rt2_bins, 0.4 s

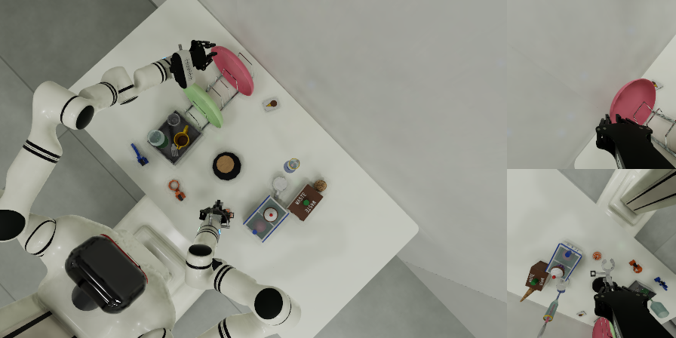R 277 -60 159, 29 20 -94, -58 82 -1, 12. L 620 285 181, 82 -12 -56, -49 -64 -59, 20. Camera 368 -105 1354, 6 4 -100, 68 -73 1

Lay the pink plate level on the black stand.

0 128 128 128 128 128 128 255 138 125 120 128 128 128 177
